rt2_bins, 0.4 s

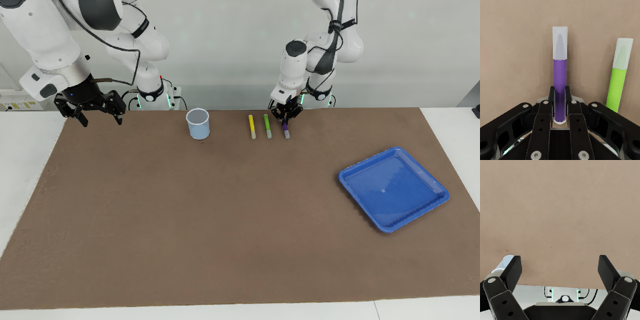R 535 -370 331, -7 2 -100, 4 -100 -2, 88. L 247 202 22, 2 4 -100, 6 -100 -3, 15. Camera 1051 -32 875, -58 3 -81, 4 100 2

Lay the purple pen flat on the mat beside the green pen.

0 128 128 128 128 128 128 0 128 128 127 128 127 128 132
